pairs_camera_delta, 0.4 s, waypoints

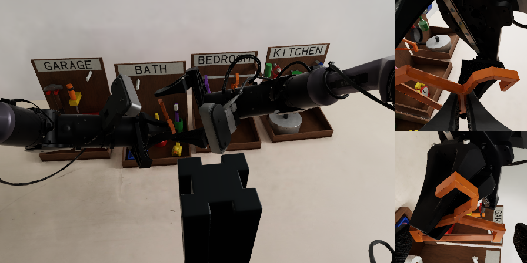R -54 -32 585, -94 14 32, -28 -86 -44, 93. L -56 -1 582, 86 -1 50, 37 69 -62, 6. Camera 579, 0 -76 -65

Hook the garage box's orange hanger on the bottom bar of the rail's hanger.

R: position x=-1 y=+2 z=+7 rotation rx=+0.0 ry=+0.4 rz=+0.3 grip=-26 | L: position x=+0 y=+1 z=+0 rotation rx=+0.0 ry=+0.0 rz=+0.1 grip=-6
